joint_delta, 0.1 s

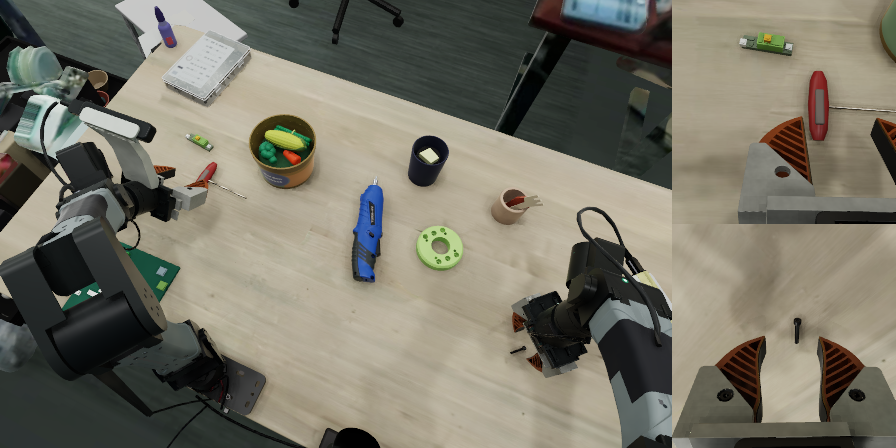R joints 2 91 61 -60 -1 49, 265 -236 44, 0 2 -100, -73 -68 -1, 46. L joints 55 86 44 -17 38 44, 285 458 72, 73 -1 -68, -1 -100 1, 60. Camera 4 10 796, 40 17 -90, 41 -91 1

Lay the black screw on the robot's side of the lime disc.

R502500472513504507499 L500500500500500500499
